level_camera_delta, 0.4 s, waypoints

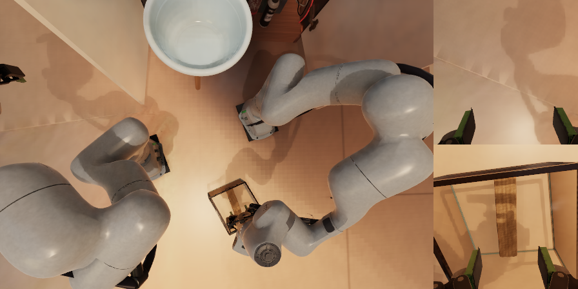R 169 815 -259, -1 100 1, -93 0 -36, 65. L -586 596 203, -28 93 23, 83 12 54, 88. Camera 962, 9 100 5, 100 -9 0

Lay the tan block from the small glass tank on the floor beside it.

R500542505500500500501 L436506432487490497492
